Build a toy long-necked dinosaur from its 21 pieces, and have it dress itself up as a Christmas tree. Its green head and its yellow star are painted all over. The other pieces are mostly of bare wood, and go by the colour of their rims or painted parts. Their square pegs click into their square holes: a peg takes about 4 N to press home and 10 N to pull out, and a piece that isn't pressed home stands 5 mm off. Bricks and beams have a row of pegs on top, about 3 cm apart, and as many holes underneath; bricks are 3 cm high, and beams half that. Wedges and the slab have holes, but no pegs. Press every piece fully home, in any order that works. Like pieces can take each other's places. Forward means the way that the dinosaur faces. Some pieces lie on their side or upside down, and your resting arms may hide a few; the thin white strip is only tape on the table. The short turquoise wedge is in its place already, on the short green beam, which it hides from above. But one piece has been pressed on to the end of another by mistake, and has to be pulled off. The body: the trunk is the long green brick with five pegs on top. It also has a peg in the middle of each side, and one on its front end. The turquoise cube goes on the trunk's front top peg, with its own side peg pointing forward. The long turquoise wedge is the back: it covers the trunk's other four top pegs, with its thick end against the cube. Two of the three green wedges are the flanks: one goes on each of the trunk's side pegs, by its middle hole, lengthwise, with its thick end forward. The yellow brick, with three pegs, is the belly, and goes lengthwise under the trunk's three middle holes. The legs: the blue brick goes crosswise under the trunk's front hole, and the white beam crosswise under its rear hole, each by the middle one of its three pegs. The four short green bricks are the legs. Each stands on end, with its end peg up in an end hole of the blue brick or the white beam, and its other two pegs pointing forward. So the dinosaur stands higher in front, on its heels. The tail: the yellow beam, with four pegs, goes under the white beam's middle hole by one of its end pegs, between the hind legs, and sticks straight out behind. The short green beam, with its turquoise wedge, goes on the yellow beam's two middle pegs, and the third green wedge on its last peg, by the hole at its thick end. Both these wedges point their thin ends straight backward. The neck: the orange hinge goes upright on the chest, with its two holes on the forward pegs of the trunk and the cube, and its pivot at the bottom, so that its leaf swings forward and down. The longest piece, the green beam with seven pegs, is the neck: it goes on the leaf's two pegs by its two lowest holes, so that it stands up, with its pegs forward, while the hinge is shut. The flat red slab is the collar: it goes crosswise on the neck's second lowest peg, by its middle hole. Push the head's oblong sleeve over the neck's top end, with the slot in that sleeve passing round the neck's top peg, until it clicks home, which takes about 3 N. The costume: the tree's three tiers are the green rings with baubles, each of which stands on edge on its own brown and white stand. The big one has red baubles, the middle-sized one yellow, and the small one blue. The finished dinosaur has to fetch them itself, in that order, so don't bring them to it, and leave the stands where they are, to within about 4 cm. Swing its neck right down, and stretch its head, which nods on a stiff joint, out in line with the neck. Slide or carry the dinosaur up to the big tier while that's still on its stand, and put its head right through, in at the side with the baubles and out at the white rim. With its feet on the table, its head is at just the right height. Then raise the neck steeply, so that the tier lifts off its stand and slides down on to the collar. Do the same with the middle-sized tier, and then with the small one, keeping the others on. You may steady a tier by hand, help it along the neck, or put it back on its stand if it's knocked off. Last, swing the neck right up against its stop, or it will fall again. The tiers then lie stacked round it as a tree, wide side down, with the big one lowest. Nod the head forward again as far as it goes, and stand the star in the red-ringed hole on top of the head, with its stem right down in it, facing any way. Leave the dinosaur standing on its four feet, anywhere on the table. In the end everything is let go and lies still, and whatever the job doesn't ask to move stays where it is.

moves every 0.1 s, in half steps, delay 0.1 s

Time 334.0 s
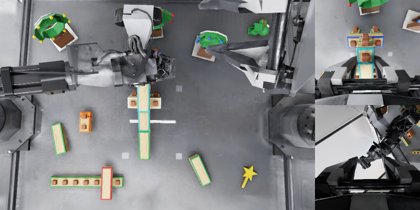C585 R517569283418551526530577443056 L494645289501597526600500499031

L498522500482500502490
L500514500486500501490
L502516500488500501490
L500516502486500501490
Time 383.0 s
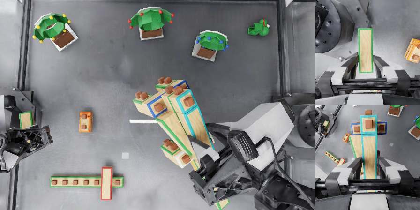C585 R518606249450576541579521558031 L414658243475596515595521524031

R429542483519458494490 L502470491460510521490
R429542485519460494490 L510470490459508517490
R431540484519460494490 L516468488457508511490
R431536484517460494490 L518468488457508507490
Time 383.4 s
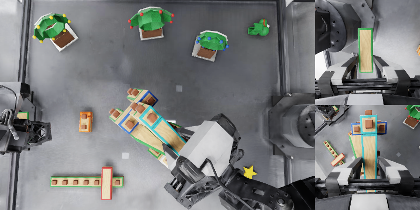C585 R504614245442574535559507581031 L412653243461592492591540508031

R429536485517460494490 L520464489453510502490
R428532481515460495490 L525464491452508498490
R426526479516460497490 L528464496455508491490
R425522477514460499490 L532462497456506487490
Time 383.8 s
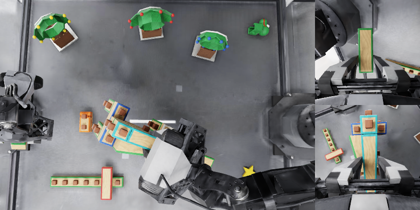C585 R492623242439574529535493593031 L414647242458586469591541490031

R426522479514460499490 L533462499457506483490
R426520479512462499490 L535460501457506481490
R425520477512462497490 L538460504458506476490
R426516479512462497490 L536460506460504474490
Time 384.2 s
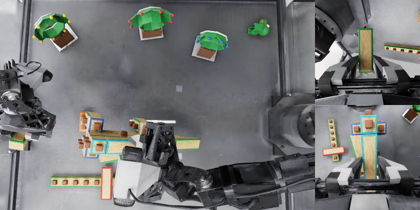C585 R480630238436574521509481598031 L418641242464578449593527476031

R425516477512460499490 L537458512463504469490
R424514478510462500490 L538458514464502467490
R448500485505476503490 L538458516468502464490
R472484492497492505490 L539458520469502462490
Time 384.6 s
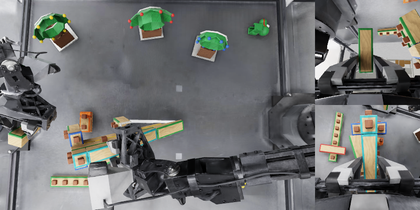C585 R470638234436576513485471595031 L423635244476570433595504470031

R487476495493500508490 L536458523471502461490
R490472494493500508490 L534456525473500459490
R493474495495500507490 L533456528476500456490
R491472496493500508490 L534456532478500456490
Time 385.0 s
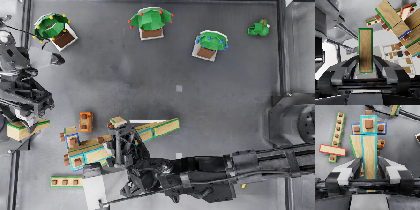C585 R469638234436576512485472595031 L427629248490561421593478471031

R493476497495502505490 L532454534482500453490
R496482499 L530456534483498452490
R498486502 L527456537485496450490
R502492502 L525456540487496450490
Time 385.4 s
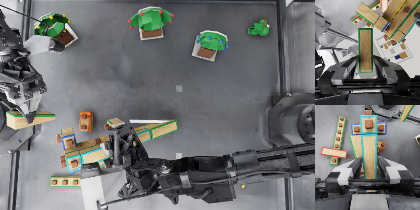C585 R468636234434575511486473595031 L430623253503553415585454474031

R502492502 L523456540491496449490
R502492502 L523456540493496448490
R502490500 L527460537497496447490
R500490500 L531466538499496449490
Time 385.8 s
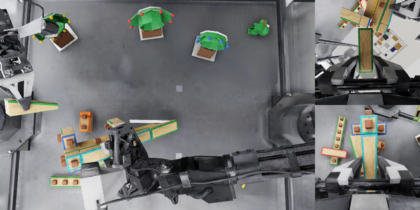C585 R468636234435575511486473595031 L432617260519544412569431480031

R500492500 L553484527499496449490
R500492498 L576500518499494449490
R500492498 L561502509501496465490
R500496498 L557512490502498481490
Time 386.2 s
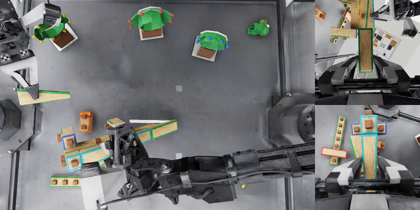C585 R468635234434575511486473595031 L441617264533535412548414484031

L562524474501500487490
L570534464502502489490
L553524470500502492490
L548526465501500494490
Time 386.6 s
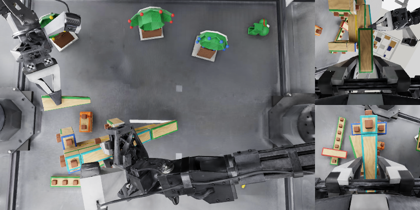C585 R468635234434575511486474595031 L450623260534534412545413483031

L548530459
L551532452
L535520466
L528514467501502496490
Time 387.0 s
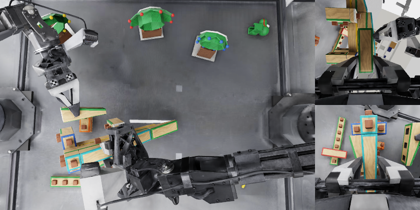C585 R468635234434575511486473595031 L457629254534534413546413484031

L522510471
L521512467
L517504476503500495490
L511500477
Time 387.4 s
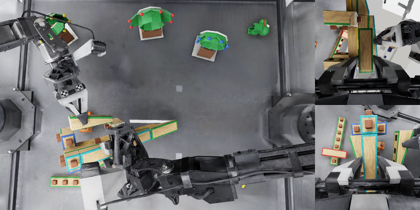C585 R468635234434575511486473595031 L459632251534535413546413483031

L509498476
L509496476501502494490
L507494476501502494490
L507494478501500494490
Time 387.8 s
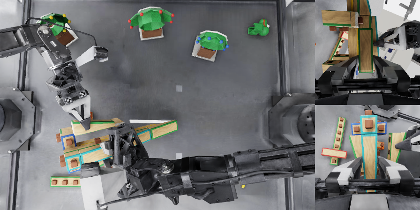C585 R468635234434574511486473595031 L460634248534535413547413483031

L507494478500500492490
L507492478500500492490
L507490484502502491490
L506488489502502491490
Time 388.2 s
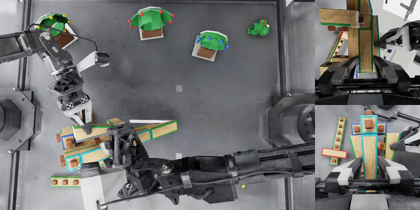C585 R468635234434574511486473595031 L461635245534535413548414484031

L505486493502502491490
L505486493502502491490
L507486492502500491490
L505486493502502491490
L505490495
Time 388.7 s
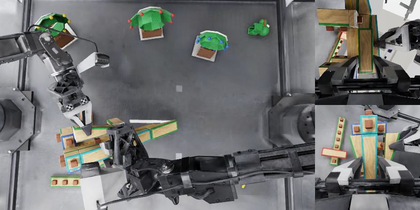C585 R468635234434574511486473595031 L461634245535535413546413483031

L503494497
L502494500
L502496500
hold
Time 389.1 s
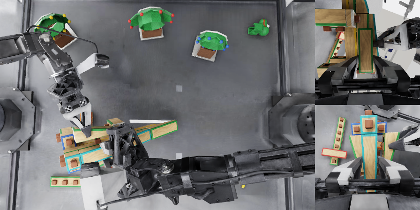C585 R468635234434574511486473595031 L461633244535535413545412483031

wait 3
L500506502
R500500502 L500512502
L498518502
L498518502501498504490
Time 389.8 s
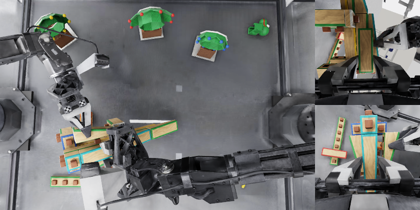C585 R468635234434574511486473595031 L461634244535535413543411482031

L498516498
L497514497
L496514493
L496512491
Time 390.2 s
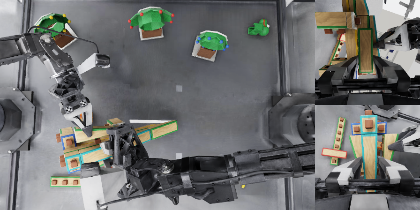C585 R468635234434575511486474595031 L462635244535536413543412481031

L497512495
L497510497
L495510497
L495510497
L495508497
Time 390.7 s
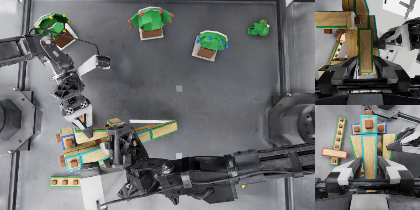C585 R468635234434575511486474596031 L462635244535535413543412481031

L498508498
L498506498
L498506500
hold
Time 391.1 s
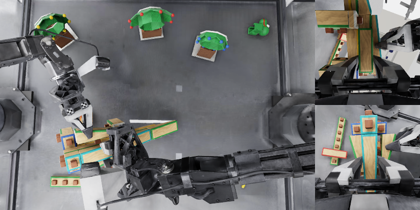C585 R468635234434575511486474595031 L461636243535535413544412482031

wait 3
L499504496
R498498502 L500506492500500498490
L501504494
L500502498
R498498502 L497500495500504498490
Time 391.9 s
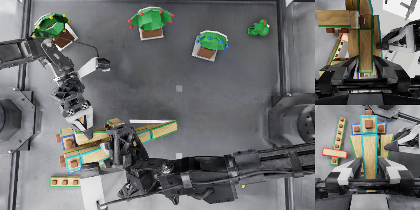C585 R468635234434575511486474595031 L461637243535535413545412483031

R501498504 L494498493
R501500504 L497494495498504498490
R499500506 L501492494495502497490
R499498506 L503492495
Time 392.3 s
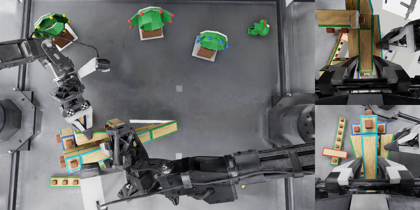C585 R468635234434575511486474595031 L461636243535534413545412483031

R500498510502500502490 L508496498499498496490
R499498506 L504502499
R499498504 L502504500504500499490
R499500506 L500502498
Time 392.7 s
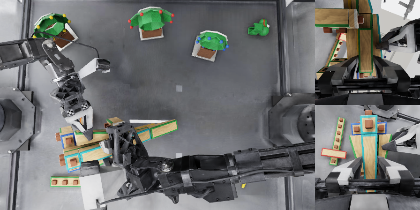C585 R468635235434574511486474595031 L461636242535533413544412484031

R500502508 L497500497502502500490
R499502513502502502490 L498502490
R498498517 L499502486502504500490
R498498519 L499502484
R497498525504504501490 L498504482
R497496531504504501490 L498504480
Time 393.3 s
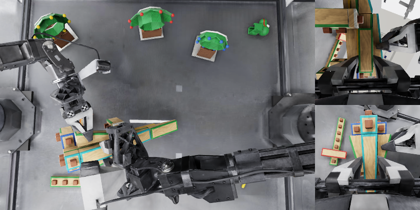C585 R468634234434574511486473595031 L461636241535533413544412484031

R496498538504504501490 L495504479502506500490
R495496544504506501490 L495504477500506500490
R495494550505508503490 L495504477500506500490
R495494554507508503490 L495504477500508500490
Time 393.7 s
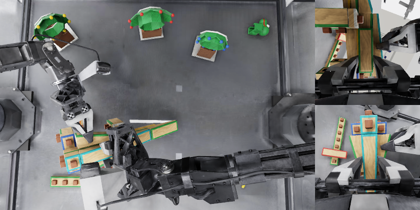C585 R468635234434574511486473595031 L461636241536533413544411484031

R500500500500500500490 L500500500500500500490
R500500500 L500500500
R499500506
R499502506
R498500502 L498500500
R500500498 L499500504
hold
L501500506
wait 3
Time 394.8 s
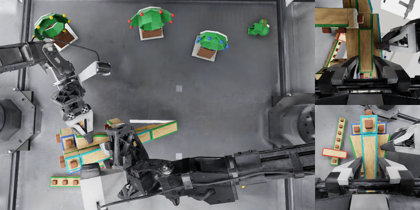C585 R468634234434574511486473595031 L461636240536533413544411484031

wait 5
R498498502 L500500498
R498500509 L497502495
R497500515502502500490 L497502495
R496498521 L496502493500502500490
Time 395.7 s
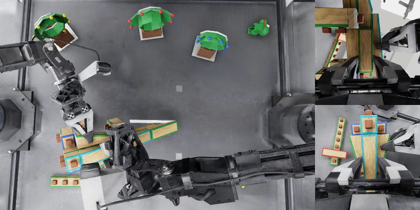C585 R468634234434574512487473595031 L461636241535533412544411484031

R497498525 L496502491
R497496531502504502490 L493502487
R497496531 L495502487
R496494538502506502490 L495502485502504500490
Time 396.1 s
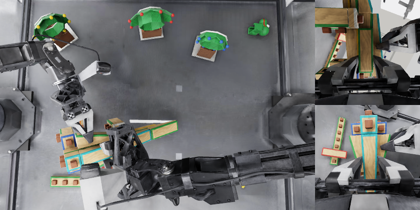C585 R468634234434574512486473595031 L462636241536533413544411484031

R495494542504506501490 L493502485
R494494548504508501490 L492504481
R494492555504508501490 L491502479500506500490
R492490557505508503490 L491502475498508502490
R491490563505510503490 L490504473498508502490
R492490565505510503490 L490504473498508502490
R490488568505510503490 L488504472498508502490
R492490575507512503490 L487504470498510502490
R491484580507512505490 L487504470498510502490
R490486586507512505490 L486504466498510502490
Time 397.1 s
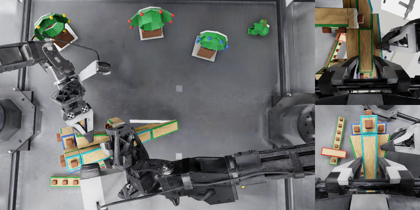C585 R468634234434574512486472595031 L462636241536533413543411484031

R491486592507514503490 L486506466498512502490
R491484598507516503490 L484506465498512502490
R490486596507514503490 L486506464498512502490
R490484605507516505490 L484506463498512502490
R491484608507516505490 L483506461498514502490
R490482615509518504490 L483506459499514504490
R491482619509518504490 L480508457499514504490
R492482623509520504490 L482506457498514502490
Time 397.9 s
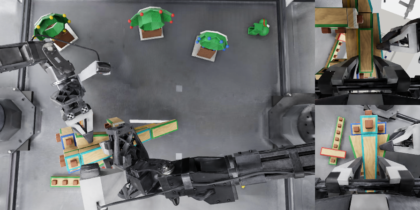C585 R468634234434574513486471595031 L461636241535533413543411484031

R500500500500500500490 L500500500500500500490
hold
R499498513 L497500497
R499498513 L497500495
R498498509 L498500498
R499500506 L498500502
R497498507
R499500504
R499500506
R499498504
hold
R499500504
R499500504
R499500504
hold
L498500498500500500522
L498500498500500500522
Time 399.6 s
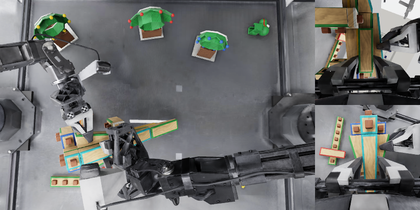C585 R468634235434574513487471595031 L461636241535533413543411484032

L500500498500500500518
R503506497
R505506493
R503506495
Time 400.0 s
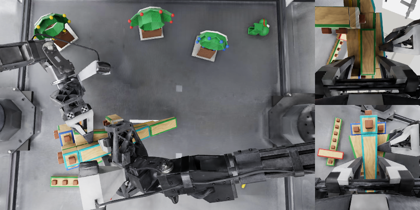C585 R468633236434574514487470595031 L461637241534534413544412483051

R505506493
R503506495
R502504498
R502504498 L489490523
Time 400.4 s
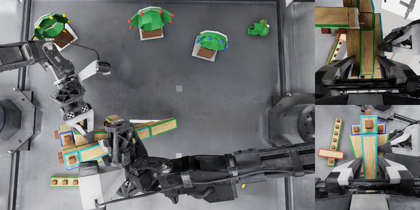C585 R468633236434574514487471595031 L461637241535534413544412484051

R503504495 L480480549
R502504498 L478480560507494503500
L482486557514490507500
R525490484 L485494536521490510500
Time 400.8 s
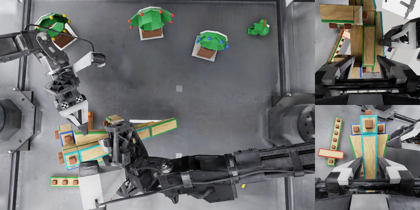C585 R468634236434574514487471595031 L457635247535536414548414483051

R549474473 L489500523523488511500
R558464467 L491504516523486511500
R562454464 L492508512523484511500
R565460467 L492514510523482513500
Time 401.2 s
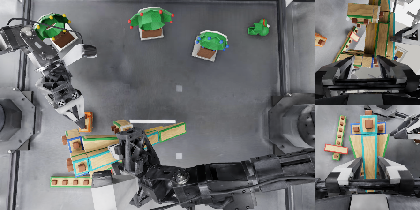C585 R476629231434574513487471595031 L455636250538550422556420477051

R561464472 L493512508523482511500
R562464474 L493514504523484511500
R564466474 L493518504523484513500
R561468472500500500490 L494518501521484514500
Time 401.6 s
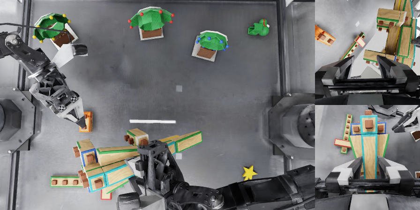C585 R487621225434574513487472595031 L454639251541562433565429474051

R561470470 L494518499523484513500
R563470472 L494518499524484515500
R558472473 L494516501524486515500
R559472471 L494518501524486515500
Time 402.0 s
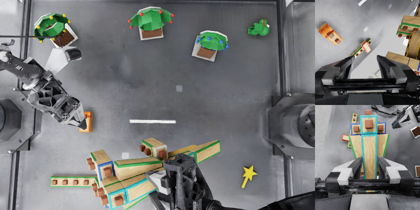C585 R498614219433573512487473595031 L453642250540574446574439472051

R561474472 L495518503524484515500
R558476475 L495518503523486513500
R533490485 L495520503528482514500
R512504497 L492524502531480518500
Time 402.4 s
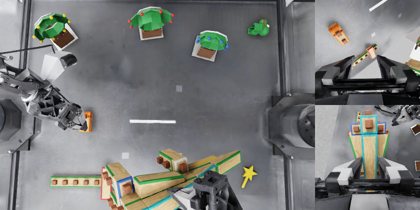C585 R508608213432573511486473595031 L452646249537584460583451474051

R499512504 L494524501535480519500
R495512507505502497490 L493524504535482519500
R495512507 L495522505535482519500
R495514507 L495520507535482519500
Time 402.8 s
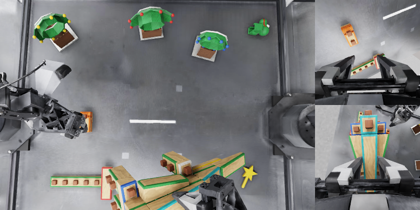C585 R509608213433573511486473595031 L450650248529593478592466478051

R495510505 L499522504535482521500
R495510503 L500520502533482521500
R497512503 L501522504533482521500
R496508501 L501522504532482524500
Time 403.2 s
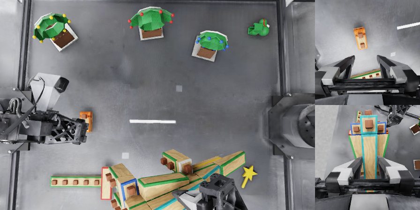C585 R509608214433573512487472595031 L447656247515599499598485487051

R496508499 L504520507533482519500
R498506500 L508518508534482513500
L510520510526490507500
L513518512516496500500
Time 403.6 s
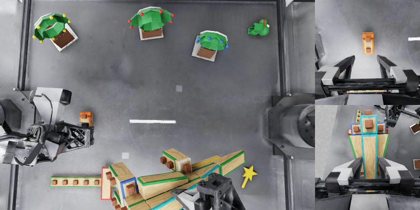C585 R508609214434574513487471595031 L445662247500598519600500497051

L513514512510498498500
L512514510508498498500
L508514510506500499500
L508514510506498499500
